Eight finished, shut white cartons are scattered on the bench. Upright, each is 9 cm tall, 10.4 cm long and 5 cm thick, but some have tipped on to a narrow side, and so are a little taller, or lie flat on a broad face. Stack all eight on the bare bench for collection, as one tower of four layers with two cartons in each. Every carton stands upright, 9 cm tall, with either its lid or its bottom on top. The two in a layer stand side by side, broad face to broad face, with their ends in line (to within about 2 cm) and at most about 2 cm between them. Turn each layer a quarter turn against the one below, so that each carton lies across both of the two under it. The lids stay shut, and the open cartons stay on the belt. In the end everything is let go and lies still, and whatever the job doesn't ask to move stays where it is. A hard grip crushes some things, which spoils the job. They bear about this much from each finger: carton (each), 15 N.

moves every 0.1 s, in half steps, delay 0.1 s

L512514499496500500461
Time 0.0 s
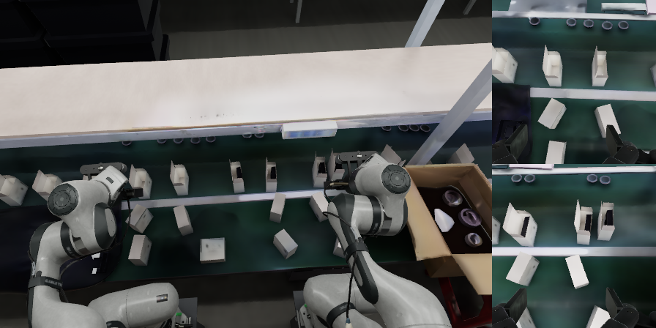C556 R580728377495588546600502507089e577679227 L395723367496587550600500508089e429678218

L524528496494500500461
L544548495488500499464
L561562494484500499474
L583580491480500497483
L599596490476500495493
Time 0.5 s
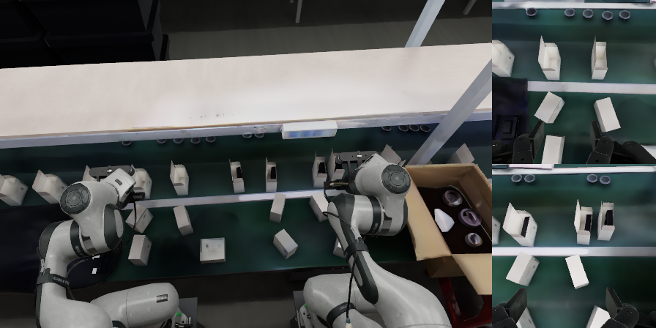C556 R580728377495588546600502507089e577679227 L400730366495589545600502508054e429678219

L609606489474500494500
L613610487472500494500
L613612489472500494500
L613612493472500494500
L613612495472500494500
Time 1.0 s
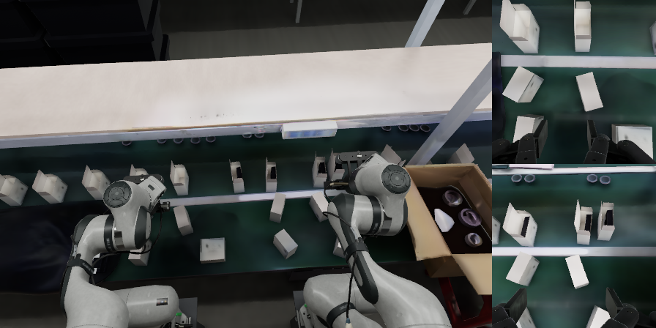C556 R580728377495588546600502507089e577679227 L418749362496595530600502507050e426672223

L612614497472500494500
L614616497472498494500
L614616497472498494500
L616618497470498494500
L620616497470500494500
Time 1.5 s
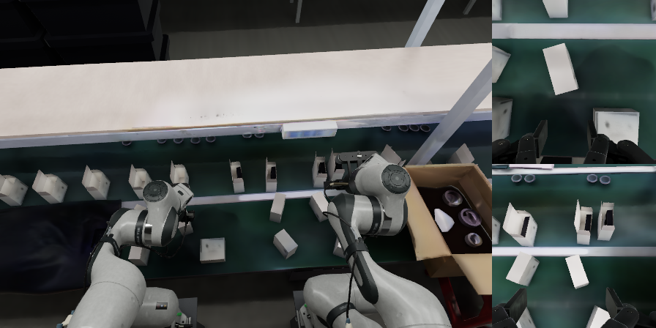C556 R580728377495588546600502507089e577679227 L435770359497599514600502507050e424661239

L620614499470500494500
L620614501470498492500
L608608503474498492500
L596604502476498493500
L576592505482498493500
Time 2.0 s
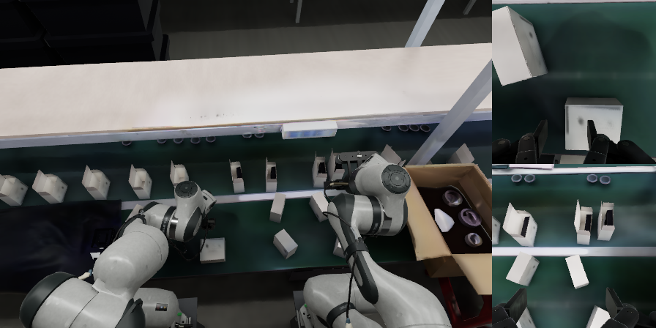C556 R580728377495588546600502507089e577679227 L452790356498600498600502506050e426651267

L558580506488498495500
L537560510494498498500
L523542511
L513522515
L509510515
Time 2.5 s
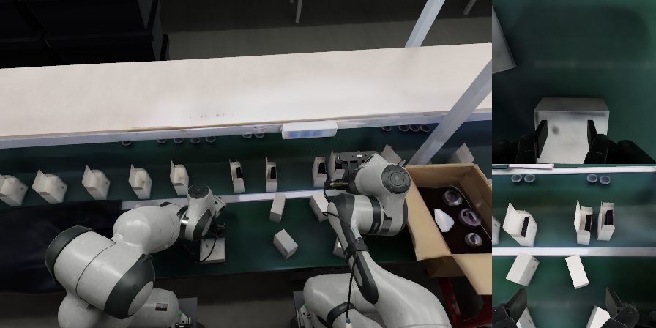C556 R580728377495588546600502507089e577679227 L460802355500600491600500506050e427650286

L505502514
L505500514
L505498514
L505498512
L503500510
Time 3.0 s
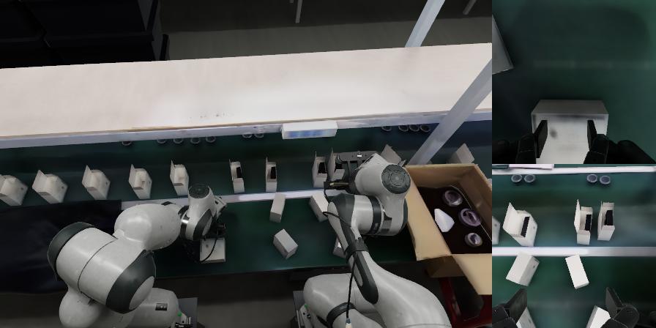C556 R580728377495588546600502507089e577679227 L460803356500600491600500506050e427650289

L504502506
L502502504
hold
hold
hold
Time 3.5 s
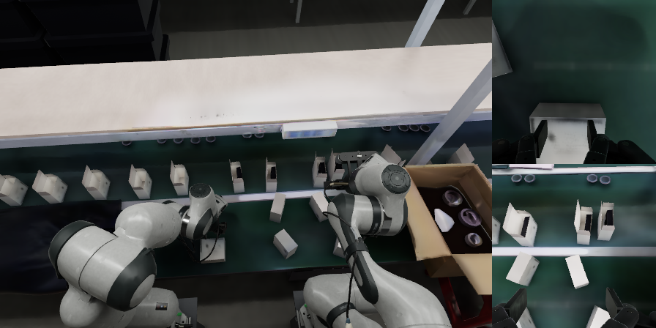C556 R580728377495588546600502507089e577679227 L461803357500600492600500507050e427651290

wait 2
L498510498
L498518498
L498528498
L498532496
L496528496
L498522496
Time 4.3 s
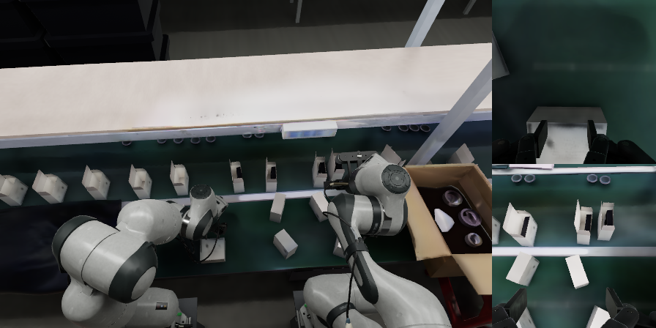C556 R580728377495588546600502507089e577679227 L461806357500600492600501506050e427651293

L498516496
L498512498
L498510498
L496508498
L496508498
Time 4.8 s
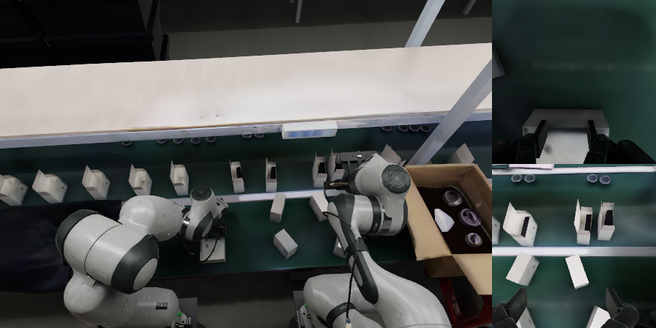C556 R580728377495588546600502507089e577679227 L461809357500600492600500506050e427652297

L496510498
L496512496
L496512494
L497512492
L497512492
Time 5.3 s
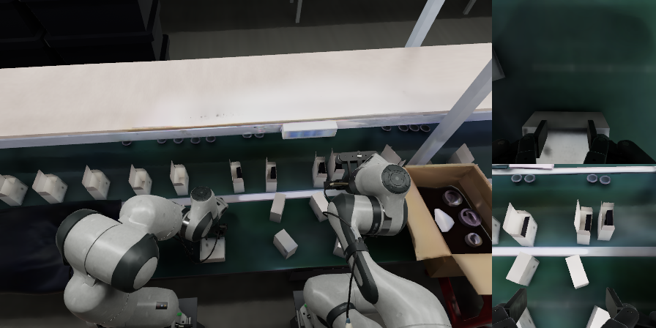C556 R580728377495588546600502507089e577679227 L461809358500600493600500506050e427652297

L497512492
L497512492
L496512498
L496510502
L496510508
L495510512
L495512516
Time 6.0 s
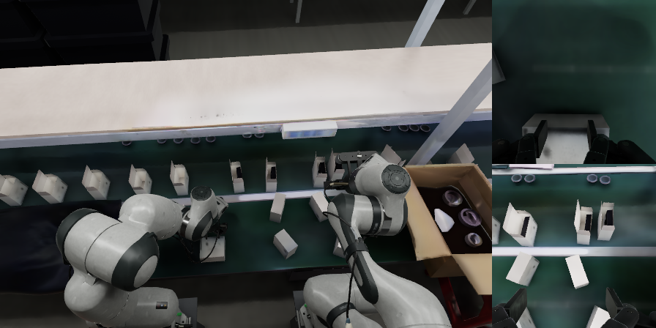C556 R580728377495588546600502507089e577679227 L461809359500600493600500506050e427652298

L495512516
L495514516
L495514516
L495516514
L495518514
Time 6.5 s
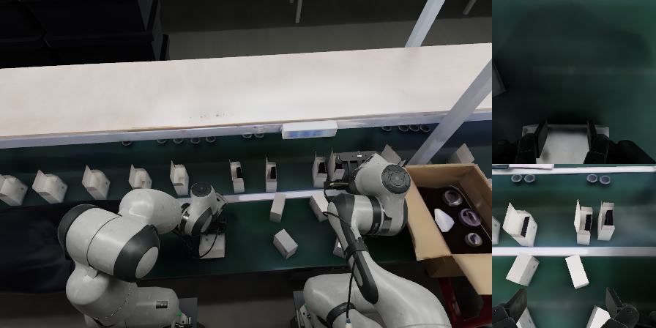C556 R580728377495588546600502507089e577679227 L460810363500600493600500506050e426653302

L495522512
L496524508
L496526506
L498526506
L497520512
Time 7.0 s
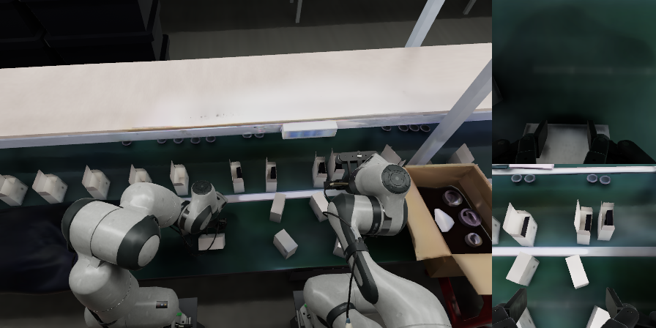C556 R580728377495588546600502507089e577679227 L460813365500600492600500506050e425655308

L499516516
L499508514
L499504510
L500500506
L498496506
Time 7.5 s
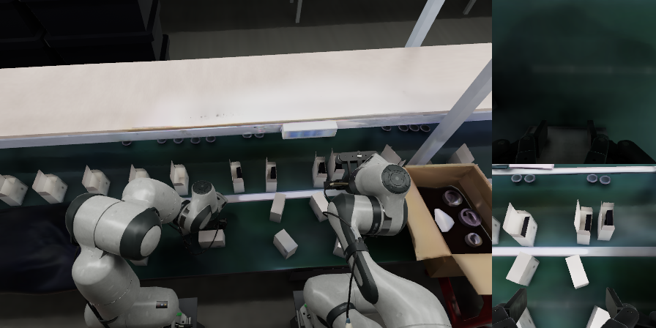C556 R580728377495588546600502507089e577679227 L460816366500600491600500507050e424657312

L498496506
L498494506
L498496504
L500496502
L502496498
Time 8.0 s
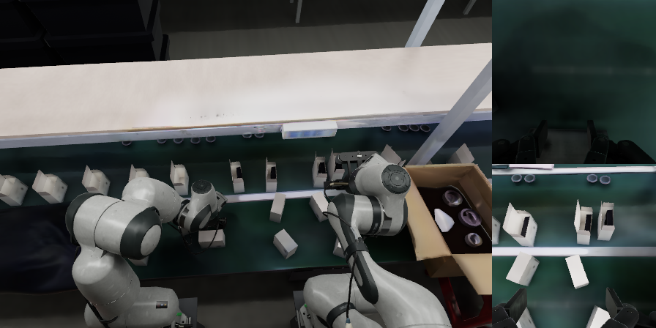C556 R580728377495588546600502507089e577679227 L459816367500600491600500507050e424657312

L502496498
L500496498
L498496500
L498496500
L498496500
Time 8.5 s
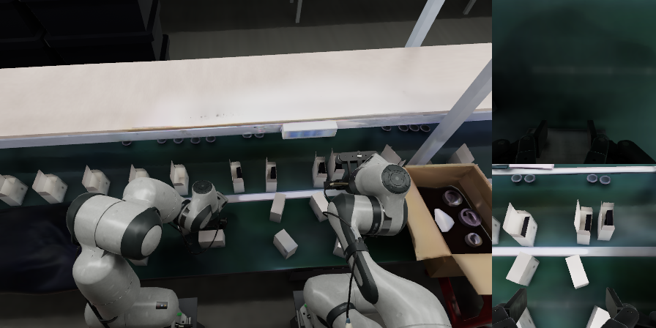C556 R580728377495588546600502507089e577679227 L460816367500600492600500506050e425657312

L498496500
L498496498
L498496498
L498498498
L498500496
L498500494
L498500494
L498500504
L497498512
L497496524
L496496536
L497494542
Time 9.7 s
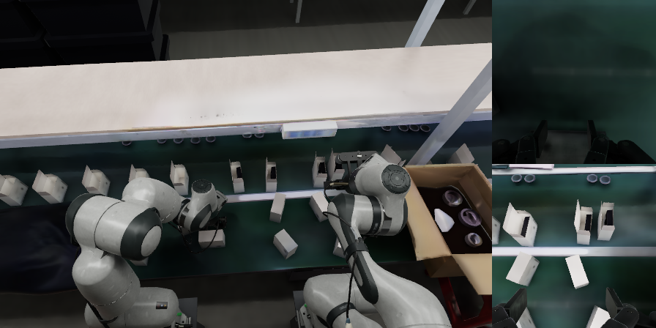C556 R580728377495588546600502507089e577679227 L459815368500600492600500507050e424657312

L497496544
L497488542
L498480538
L498446528496504500500
L499414522496504498500
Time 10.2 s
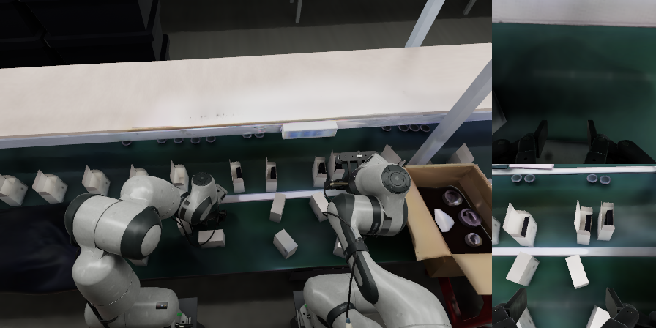C556 R580728377495588546600502507089e577679227 L459812375500600493600501508050e424656311

L497380516
L497358510
L497374492502476500526
L498398476502446502526
L497442460504416504523
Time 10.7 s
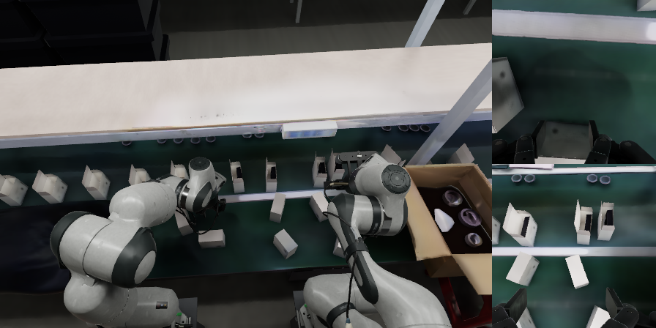C556 R580728377495588546600502507089e577679227 L460792377500600492599501515058e425652296

L495478448504398506513
L496502442504388506505
L496512440504382506500
L495512448508382504500
L495512454510382503500
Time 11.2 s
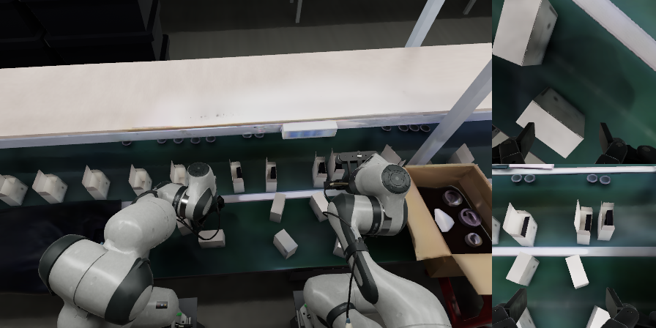C556 R580728377495588546600502507089e577679227 L460787367499600494569505572076e427650282

L493510459510390503500
L492510465510398503500
L492512473510414503500
L493516482510428501500
L493520492508450500500
